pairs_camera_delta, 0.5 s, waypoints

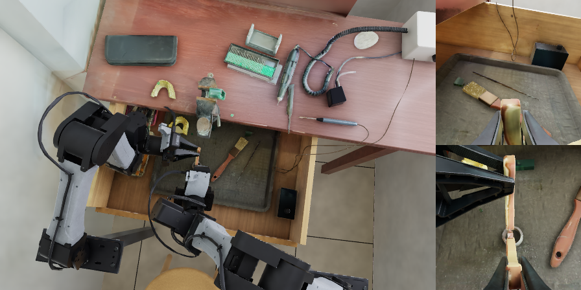R -64 96 930, 0 -58 81, 99 12 9, 9. L -67 17 948, 98 13 14, -7 93 -37, 17. Camera 871, 0 -20 -98

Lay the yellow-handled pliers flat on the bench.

R: position x=-10 y=-14 z=-19 rotation rx=-3.3 ry=-3.2 rz=-0.4 grip=-9 | L: position x=+5 y=+13 z=-9 rotation rx=+4.3 ry=+0.1 rz=+1.5 grip=-17
